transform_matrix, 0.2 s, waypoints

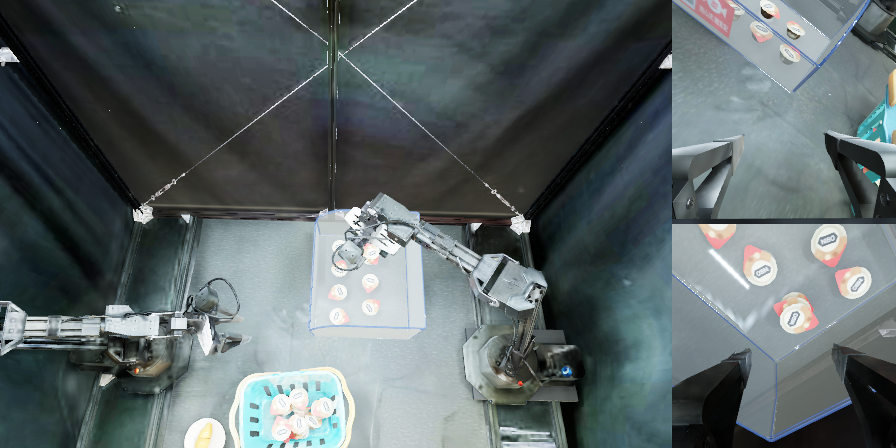R 261 -111 182, 2 0 -100, 63 78 1, 61. L 49 215 115, 15 -83 -53, -79 -43 44, 62. Camera -221 -13 1238, 46 0 -89, 3 -100 1
right matrix: -0.776 0.630 0.018 0.261 0.630 0.776 -0.003 -0.111 -0.016 0.009 -1.000 0.182; gripper: 0.061
left matrix: 0.589 -0.793 0.152 0.049 -0.357 -0.425 -0.832 0.215 0.725 0.436 -0.534 0.115; gripper: 0.062

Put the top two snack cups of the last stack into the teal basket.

right matrix: -0.814 0.580 0.002 0.294 0.580 0.814 -0.002 -0.122 -0.003 -0.001 -1.000 0.134; gripper: 0.062
left matrix: 0.588 -0.794 0.152 0.049 -0.358 -0.425 -0.831 0.214 0.725 0.434 -0.535 0.115
